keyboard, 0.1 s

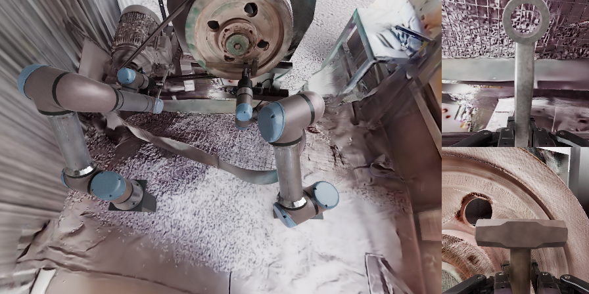R 145 808 822, 8 6 100, 4 100 -6, 28. L -355 1009 851, 28 82 49, -96 24 14, 19. Camera 1555, 2 91 41, 100 -2 0

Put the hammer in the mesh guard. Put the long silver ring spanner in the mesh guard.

R> a1 s4 x28 L> a1 r1 s4 x18
